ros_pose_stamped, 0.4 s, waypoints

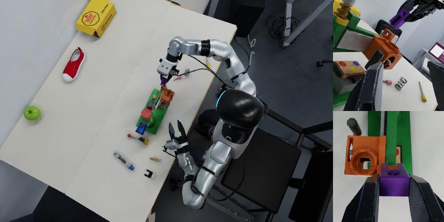R 341 -56 214, -2 63 -78, 100 4 1, 22. L 210 94 173, 70 -70 14, -63 -51 59, 39. Camera 156 274 1159, 11 -21 -97, -88 -47 0
right_pose: {position: {x: 0.3406, y: -0.0557, z: 0.2135}, orientation: {x: -0.652, y: -0.681, z: -0.233, w: 0.237}}
right_gripper: {position: 0.0219}
left_pose: {position: {x: 0.2100, y: 0.0945, z: 0.1732}, orientation: {x: 0.655, y: -0.049, z: 0.569, w: 0.495}}
left_gripper: {position: 0.0388}

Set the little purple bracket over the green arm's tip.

right_pose: {position: {x: 0.3412, y: -0.0606, z: 0.2088}, orientation: {x: -0.689, y: -0.704, z: -0.121, w: 0.126}}
right_gripper: {position: 0.0000}
left_pose: {position: {x: 0.2096, y: 0.0946, z: 0.1737}, orientation: {x: 0.658, y: -0.051, z: 0.567, w: 0.492}}
left_gripper: {position: 0.0397}
